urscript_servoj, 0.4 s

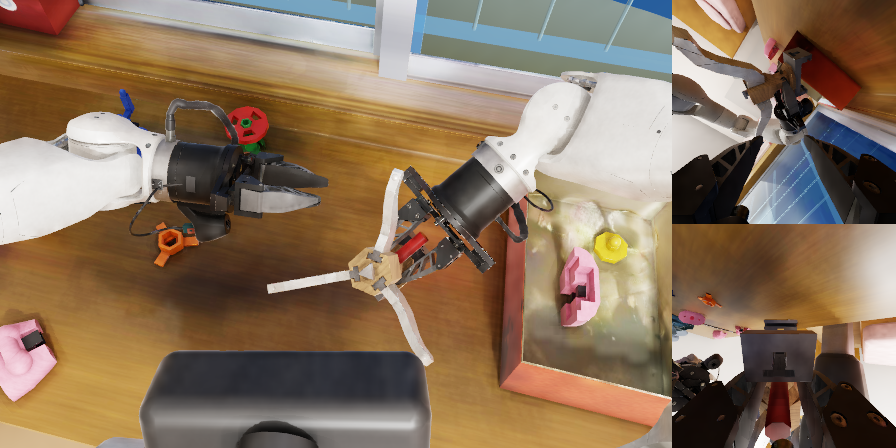R joints 18 -48 -51 -86 -112 43 -67, 317 -76 189, -48 73 -49, -77 -61 -18, 30. L joints 5 -40 26 -85 76 -3 65, 385 14 250, -13 -99 -2, 80 -9 -60, 55. Camera 0 -25 854, 49 2 -87, 2 -100 -1
servoj([0.3137, -0.8379, -0.8828, -1.5033, -1.9604, 0.7523, -1.1752]) # right
rq_move(163) # right
servoj([0.0868, -0.7016, 0.4550, -1.4805, 1.3269, -0.0509, 1.1370]) # left
rq_move(86) # left

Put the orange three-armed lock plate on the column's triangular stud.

servoj([0.2188, -0.8477, -0.8380, -1.4537, -1.9537, 0.7573, -1.1027]) # right
rq_move(255) # right
servoj([0.0728, -0.6821, 0.4710, -1.4777, 1.2952, -0.1348, 1.1218]) # left
rq_move(85) # left
